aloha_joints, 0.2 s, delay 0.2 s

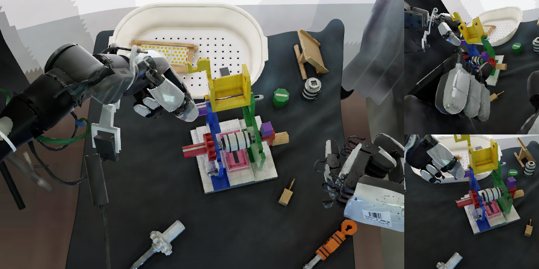R joints -53 -29 49 -53 62 -109, 405 -183 188, 83 15 -53, 19 -98 1, 53, tips 12 112 82, 15 33 88, 20 76 14, 36 76 4, 53 77 -6. L joints 8 -70 78 5 47 -13, 472 77 124, 6 -97 -25, 67 22 -71, 18, tips 43 -92 60, 38 -47 63, 22 -65 6, 36 -66 -10, 51 -64 -22. Camera 148 15 843, 36 5 -93, 8 -100 -2
[0.143, -1.226, 1.368, 0.085, 0.817, -0.227, 0.19, 0.043, -0.092, 0.060, 0.038, -0.047, 0.063, 0.022, -0.065, 0.006, 0.036, -0.066, -0.010, 0.051, -0.064, -0.022, -0.929, -0.510, 0.855, -0.931, 1.084, -1.896, 0.57, 0.012, 0.112, 0.082, 0.015, 0.033, 0.088, 0.020, 0.076, 0.014, 0.036, 0.076, 0.004, 0.053, 0.077, -0.006]

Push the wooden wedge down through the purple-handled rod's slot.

[0.143, -1.227, 1.369, 0.085, 0.817, -0.226, 0.00, 0.043, -0.092, 0.060, 0.038, -0.047, 0.063, 0.022, -0.065, 0.006, 0.036, -0.066, -0.010, 0.051, -0.064, -0.022, -0.822, -0.536, 0.762, -0.929, 0.869, -1.640, 0.36, 0.014, 0.105, 0.081, 0.016, 0.042, 0.086, 0.020, 0.076, 0.014, 0.036, 0.076, 0.004, 0.053, 0.077, -0.006]
